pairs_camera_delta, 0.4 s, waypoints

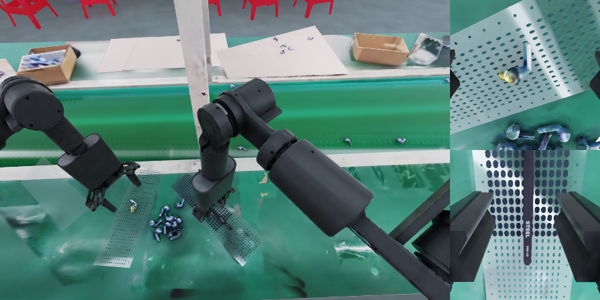R -29 153 583, -4 56 83, 71 -57 42, 39. L -276 129 617, 17 66 74, 56 -68 48, 76. Base. Camera 613, -1 -58 -81

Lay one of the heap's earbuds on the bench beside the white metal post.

R: position x=+1 y=-10 z=-12 rotation rx=+0.2 ry=+0.0 rz=-0.1 grip=+1 | L: position x=+0 y=+0 z=+0 rotation rx=+0.0 ry=+0.1 rz=+0.0 grip=+2 | base forward=+0 left=+0 turn_left=+0.0
